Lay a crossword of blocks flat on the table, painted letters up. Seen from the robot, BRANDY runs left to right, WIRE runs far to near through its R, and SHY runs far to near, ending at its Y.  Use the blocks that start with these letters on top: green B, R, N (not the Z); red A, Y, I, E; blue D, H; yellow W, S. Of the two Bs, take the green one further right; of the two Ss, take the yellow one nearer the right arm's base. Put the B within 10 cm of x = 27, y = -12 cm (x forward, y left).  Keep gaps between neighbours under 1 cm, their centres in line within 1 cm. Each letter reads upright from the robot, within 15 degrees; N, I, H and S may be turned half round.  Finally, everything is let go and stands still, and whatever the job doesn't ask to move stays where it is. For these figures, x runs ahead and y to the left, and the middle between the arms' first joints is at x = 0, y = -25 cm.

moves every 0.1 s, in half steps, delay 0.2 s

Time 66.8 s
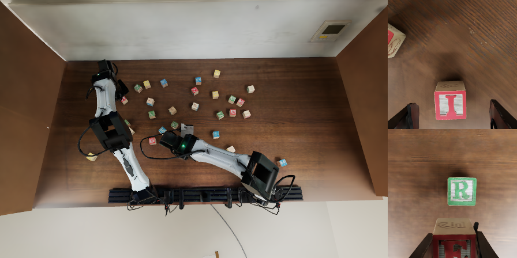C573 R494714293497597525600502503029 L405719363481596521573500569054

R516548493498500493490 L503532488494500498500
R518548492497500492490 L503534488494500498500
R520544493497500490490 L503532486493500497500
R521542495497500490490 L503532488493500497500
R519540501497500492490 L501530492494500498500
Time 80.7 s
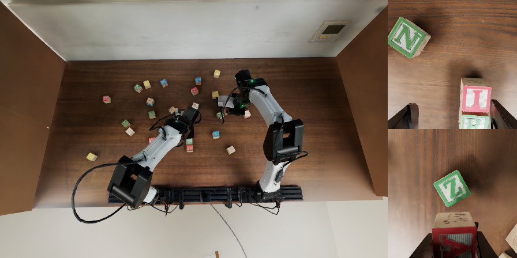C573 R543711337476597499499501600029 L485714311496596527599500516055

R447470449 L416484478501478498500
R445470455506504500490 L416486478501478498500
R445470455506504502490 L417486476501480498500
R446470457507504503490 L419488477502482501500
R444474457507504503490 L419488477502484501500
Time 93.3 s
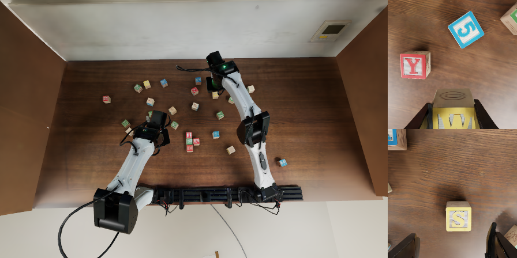C573 R530710368497597523599500513054 L463710301492597521596502527030

R501506496 L579482535509514499490
R500506496 L579482535509514499490
R499506497 L551480529509508499490
R499506497 L548480530509506499490
R498504499 L547480529509506499490
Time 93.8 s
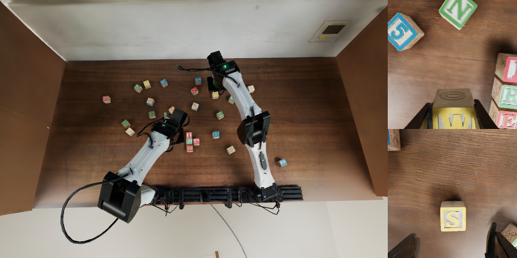C573 R531710368498597522599499512054 L479711305495597522599502514030

L554480527509510499490
R497494501 L536480523509506499490
R497492501 L532480523509504499490
R497494501 L529480524507504498490
R497494501 L532480523507504498490
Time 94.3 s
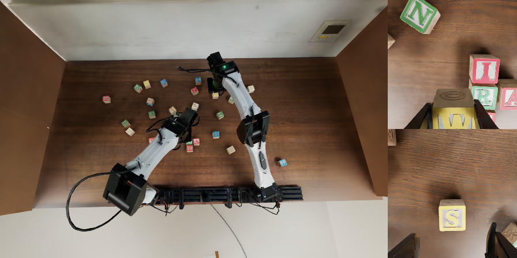C573 R531712368499598521599499512054 L486711306496597522600502509030

R497494501 L530482522507504498490
R497494501 L529482520507504498490
R497494501 L526482521507504498490
R497494501 L526480521508504497490
R497494501 L524480520508504497490
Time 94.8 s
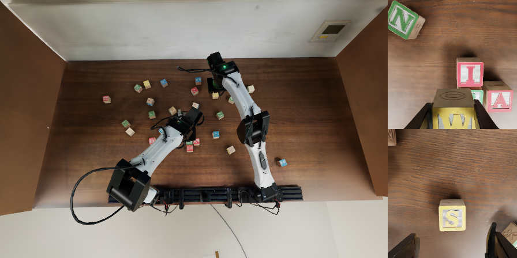C573 R531712368499598521599499512054 L490711307496597522600503506030

R497494501 L521480519508502497490
R497494501 L517480517507502498490
R497494501 L515480517507502498490
R497494501 L513480516507502498490
R497494501 L511482515507500498490
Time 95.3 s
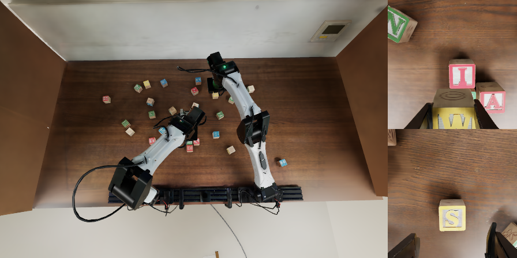C573 R531712368499598521599499512054 L492711308497597523600502505030

R499494502 L511482515507500498490
R499494502 L508486512507500498490
R499494502 L503490508
R499494502 L500494504
R499496502 L500496504
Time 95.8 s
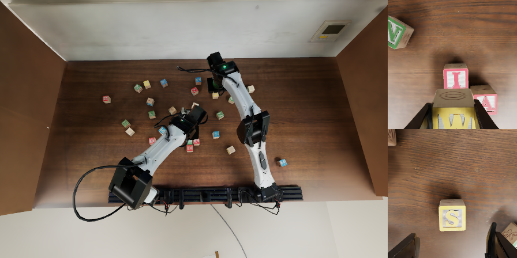C573 R531712368499598521599499512054 L494709309498597525600501504030

R499496502
hold
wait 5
R500506500 L498508521
R500514500 L498516544
R502528494497498501500 L498528555
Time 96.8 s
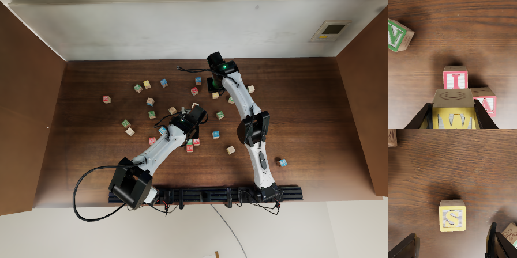C573 R531711369498597522599499512054 L494709311498596527600501504030

R506538485494498500500 L494542554495504502490
R506542485494496498500 L494548543493506502490
R508540486 L498550538493508502490
R508526486 L498536521494508500490
R508524486 L500538506494506500490
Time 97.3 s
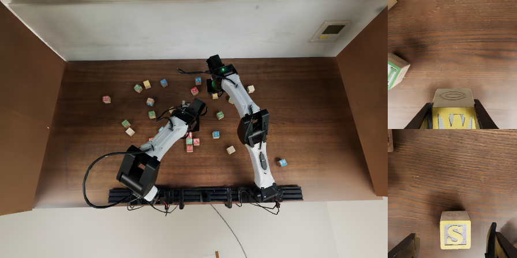C573 R531718370497597524599499513054 L494715322497596528600501505030

R507520488 L501538496496506499490
R507520488 L499542491494506500490
R508520486 L492552476488506504490
R506518490 L493554469486504503490
R507520488 L493552469486504503490
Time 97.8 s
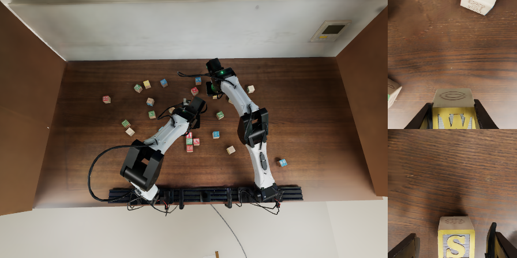C573 R531722370497597524599499513054 L496718325499595531600500504030

R507518488 L492548471489504502490
R507520488 L490546470489504502490
R506522490494498500500 L490544466486504503490
R506526490494498500500 L490544464486504503490
R507526488494500498500 L493538467489504502490
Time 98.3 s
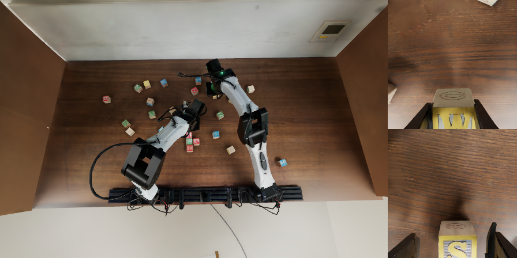C573 R530723370497597525599500513054 L495722324499595530600500504030

R508526486493500497500 L495534470489504502490
R510526485491500496500 L496530473489502502490
R508524484491500496500 L497528475489502500490
R508524484493500497500 L497528475489502500490
R508524486493500497500 L497528475489504502490
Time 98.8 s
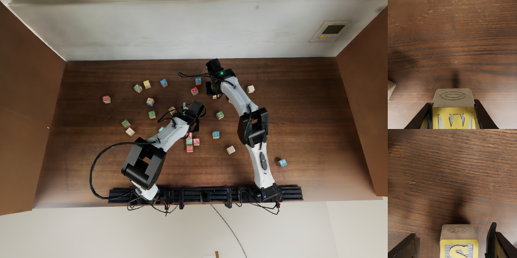C573 R530723371497597525599500513054 L495724323498595530600501504030

R508524486492500499500 L497522480490502503490
R506516491 L499514487493502502490
R506516491 L497508490
R505514493 L498504493
R506510496 L498502495
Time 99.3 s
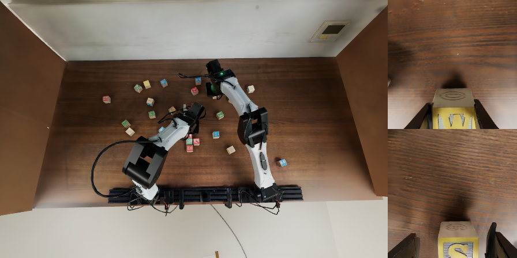C573 R530724370497597524599500513054 L494726321498596527600502503030

R505506498
R503506499
R501506498
R498504499
R498504499
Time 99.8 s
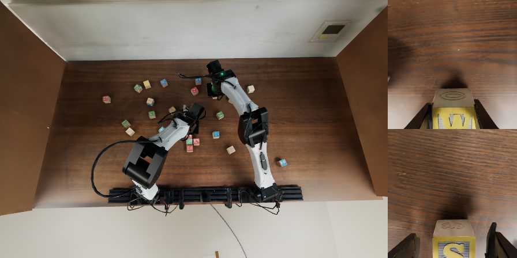C573 R531725369497597522599500513054 L494727320497597526600502503030

hold
hold
hold
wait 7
R499496502502500501460 L499500502501500498526
R499496502502500501460 L499500502501500498526
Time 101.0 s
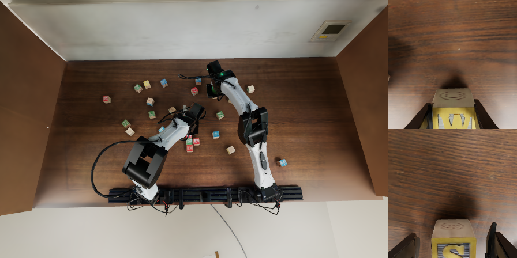C573 R531726369498598522599499513054 L494727320497597526600502503030

R499498502500500500467 L500500500500500500521
R500498500500500500472
R499498502502500501472
R499498502502500501472
R496482509504500500490 L506484513505500498500
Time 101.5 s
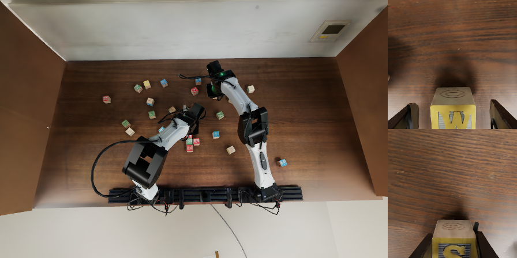C573 R531726369498598522599500513029 L494727320498597526600502503054

R493466517 L513468527510500495500
R493438519 L513440527509500495500
R493420519507500503490 L512414524509500495500
R493412506507500503490 L500420517509496495500
R493410495507500503490 L489430513511494494500
R495420481 L464442503511490494500
R497424469 L445450493511488494500
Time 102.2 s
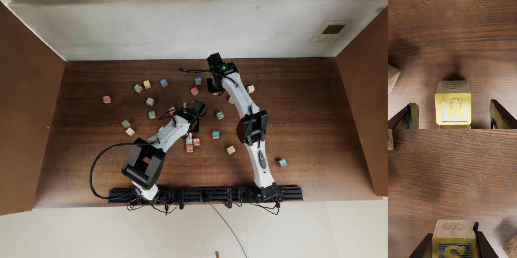C573 R531712369498598522599499513029 L494720320497597524600503502054

R495414447504504501490 L426460482508488497500
R493396435507504503490 L420468473503490497500
R493406452509504504490 L447476481503494499500
R494432448510506502490 L446482479503496499500
R500462435508508501490 L441486475503496499500
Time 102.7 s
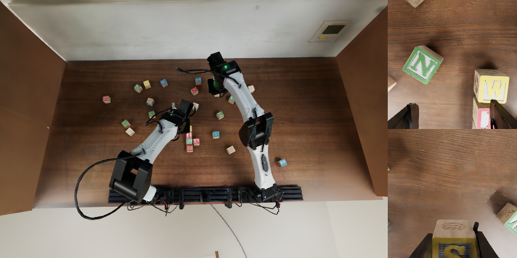C573 R531703361498598520599500514029 L481714317496596526599501511054

R502476417504508500490 L424486468503492499500
R502466413506508500490 L422484469503492499500
R502460417508510501490 L423486467503494499500
R504464418508510501490 L423488467503494499500
R504476418509510499490 L425488466503496499500
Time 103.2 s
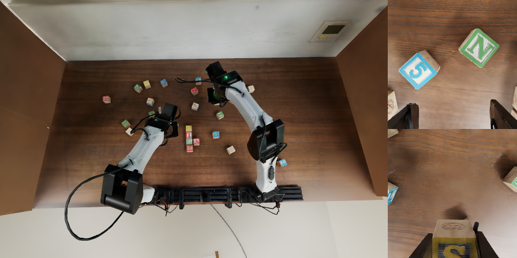C573 R530703347498598519599500512029 L469714312494597525599501516054

R505486416507510498490 L425488466503496499500
R505494416507510498490 L426490464500496500500
R506498419509512499490 L426492464500496500500
R508500424508512501490 L454492475
R508500435506512500490 L481492488
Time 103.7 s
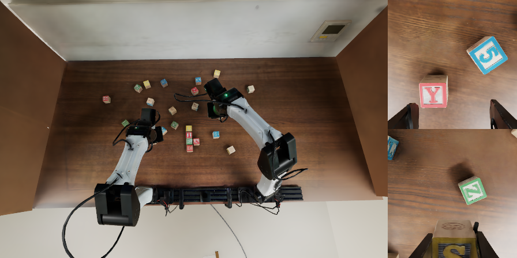C573 R530703330499598519600499510029 L452713306493597524597502524054

R508500447506510500490 L500492496503506499500
R506494468509508499490 L500494496
R506492472509508499490 L498494495
R507490477509508499490 L498494495
R508492475509506499490 L500494496
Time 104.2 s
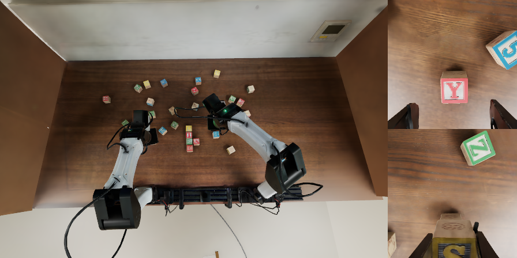C573 R530707318499598519600499507029 L448713304493597523597502523054

R508490480508506501490 L499496497
R508490480508506501490
R507490483508506501490
R505490483508504501490
R505490483509504499490
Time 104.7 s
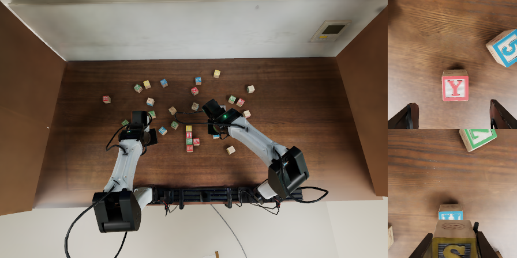C573 R530709313500598519600499505029 L448712303493597524597501523054

R508488486509504499490
R507486492509504499490
R507484498508506501490
R506484500508504501490
R504484500508504501490
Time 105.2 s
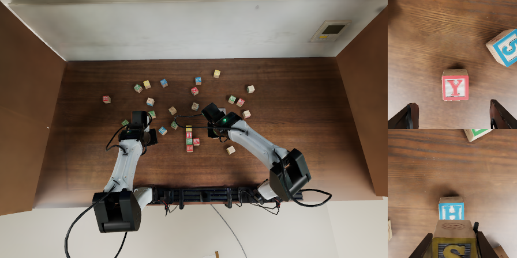C573 R530710311500598519600499505029 L448712303493597524597501523054

R504484500508504501490
R504486500506504500490
R504494500
hold
hold
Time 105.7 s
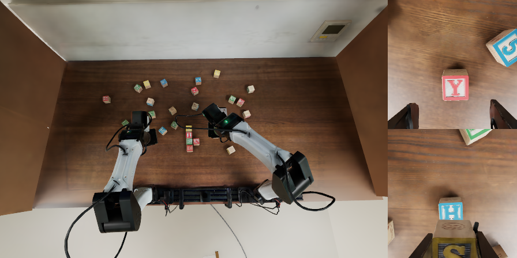C573 R530708311500598522600499503029 L448712303493597524597501523054

hold
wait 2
R498508521500498500490 L502508501
R498518544 L504516500
R496530554500496500490 L504526501
R495538562498494499490 L502530505
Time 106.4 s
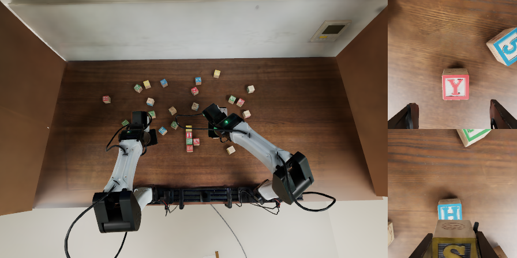C573 R530708312500597523600500503029 L448713303493597524597501523054

R493540557498492499490 L502536505
R491540557498492499490 L503544503
R492528538497492501490 L504534501
R493532523497494501490 L502534501
R490532515497494503490 L502530505
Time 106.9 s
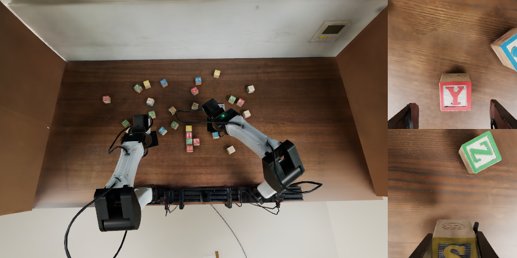C573 R530717321501597523600498505029 L448720302493597525597501523054

R494536509495496502490 L501528503
R501544496492496499490 L501526503
R504546491490498498490 L502524505
R505546487490498498490 L502522507
R504544489490498498490 L503522503
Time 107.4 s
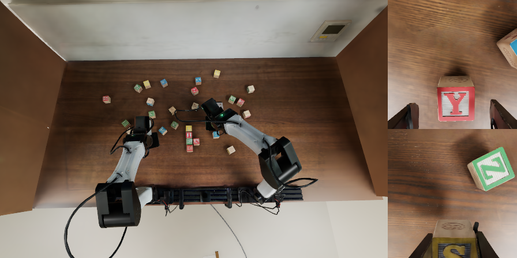C573 R528718323499596527600500507029 L448723303493597525597501523054

R503540486490498498490 L502518507
R502540484490498498490 L502518507
R503540482490498498490 L501518509
R504536484490498498490 L502516507
R500528489492498499490 L501512503
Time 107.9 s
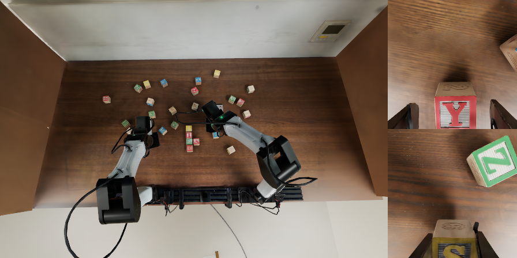C573 R529722322499596526600499507029 L448725303493597525597501523054

R499524491492498499490 L501510503
R499524491492498499490 L501510503
R499524491492498499490 L500508504
R499524491492498499490 L501508503
R498520493494498500490 L501504503
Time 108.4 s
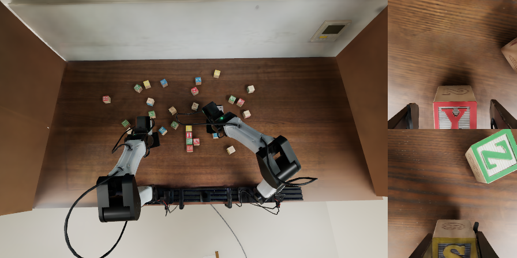C573 R530723321499597526600499507029 L448726304493597525597501523054

R500512496
R499506497
hold
hold
hold
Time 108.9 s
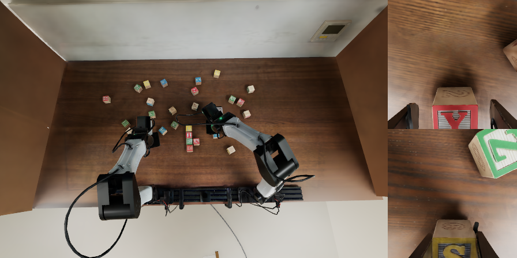C573 R529726320499597523600499507029 L448727304493597524597501523054

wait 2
R502500501500500500527 L499500502503500499460
R502500501500500500527 L499498502503500499460
R500500500500500500522 L501500498500500500466
R502500501 L502500494498500499471
L500500496500500500471
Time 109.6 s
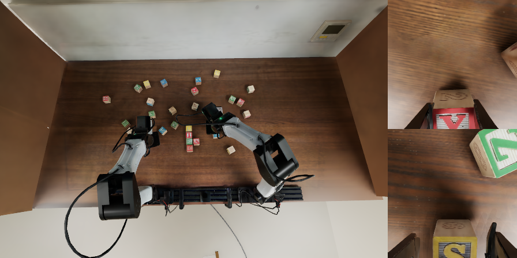C573 R529726320499597523600499507055 L448727305493597525597501523029

L500502496500500500471
R493482512504500501500 L500484511504500501490
R484466524507500505500 L499468525508500501490
R483440526509500506500 L497440525508500501490
R483412526509500506500 L498414527511500500490
R497420525509504506500 L511408532514502501490
R508430524512508507500 L524420533515504500490
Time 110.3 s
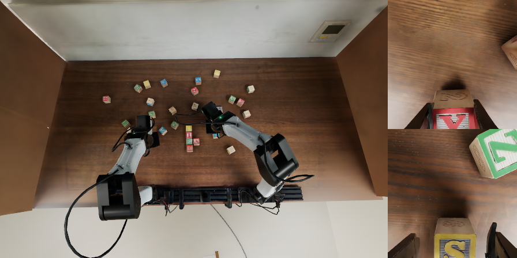C573 R529723320500598521600498508055 L448723303494597522597501523029

R530438522512512507500 L548438525511504500490
R554442521510514506500 L566446519509504499490
R571444517509516506500 L576446519511502500490
R577452507505514504500 L578446520513498501490
R577460500503512503500 L578454520513496501490
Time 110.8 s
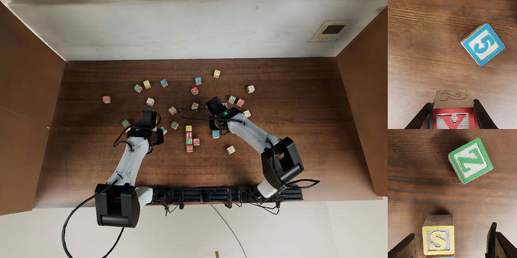C573 R534717323500597523600499502055 L457715304496597523599500517029

R577462500504510501500 L576464519511494500490
R576462498504510501500 L577474517508494501490
R576462498504510501500 L578482515506494502490
R576462498504510501500 L578486514506494502490
R578462498504508501500 L580484514506494500490
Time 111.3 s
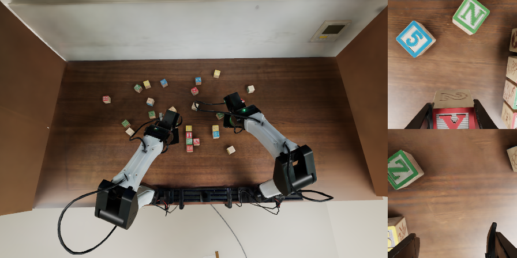C573 R550712323502597523600500492055 L474710304497597526599500512029

R576464498504508501500 L580484514506496500490
R576464498504508501500 L582486515506496500490
R574464497504508501500 L583488513504496500490
R575464495504508501500 L583488513504496500490
R574464497504508501500 L586488512504498500490
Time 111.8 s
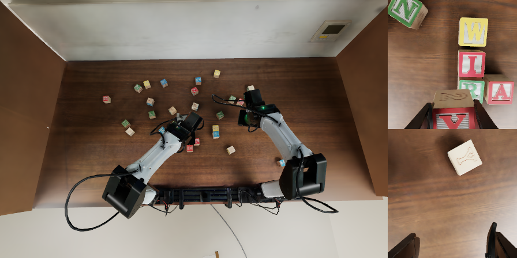C573 R567709323504598522599499483055 L491711304497597525600501509029

R574462499504508500500 L586488512506498500490
R574458503506508500500 L587490513506498500490
R574452508508508501500 L586492512506498500490
R549452513511504500500 L558492512506496500490
R544450519513502499500 L553492512504498500490
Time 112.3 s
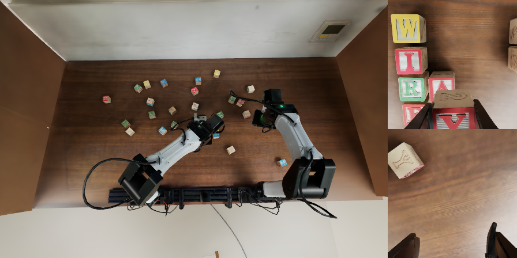C573 R583708320506598517597498475055 L509711304497597525600501506029

R541450516511502500500 L551490512
R549450517511506500500 L560492513505500498490
R534456518511504500500 L543492510
R516464515511500500500 L534492511
R506470513509498499500 L532492511
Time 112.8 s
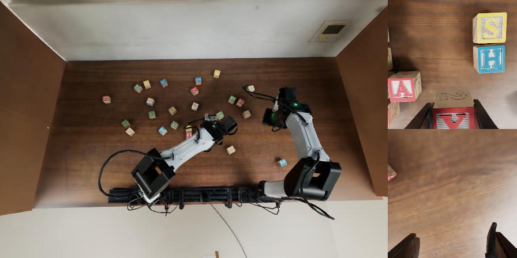C573 R592704320507598517596498471055 L519712303498597525600501505029

R506470513509500499500 L535492509
R506470513509500499500 L531492508506500500490
R506470513509502499500 L529492509
R505472510509502499500 L528492511
R503478508506502500500 L528492511504500501490
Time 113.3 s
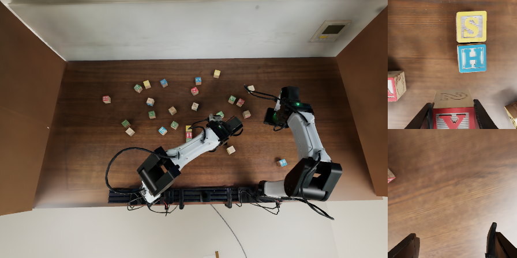C573 R593703321507598519596499472055 L525712303498597525600501505029

R503486503 L526494510
R501492503 L522492511
L515492510
L511492511
L511492511
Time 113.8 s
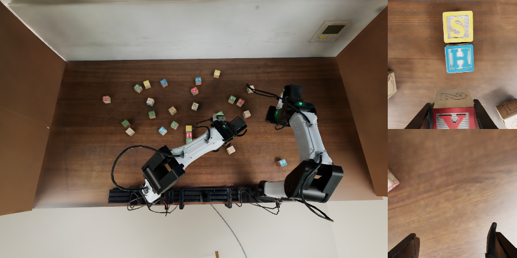C573 R593701322507597521596499471055 L527712303498597524600501504029

L511492511
L511492511
L508494507
L505496504
hold
hold
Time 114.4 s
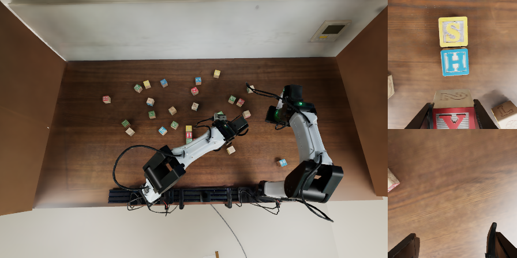C573 R593700322507597521596499471055 L529712304498597526600501504029

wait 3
L501512492
L504522484500502500490
L500540478
L496556477499504502490
L488564482
